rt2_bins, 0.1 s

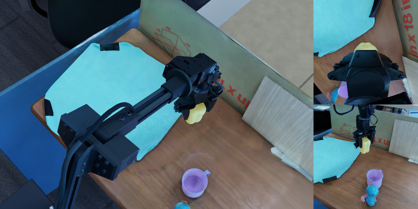R 382 39 82, -1 0 -100, 94 -34 -1, 42. Camera 53 -199 830, 33 35 -88, 74 -68 0

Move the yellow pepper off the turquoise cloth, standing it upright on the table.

0 128 122 127 128 129 124 97
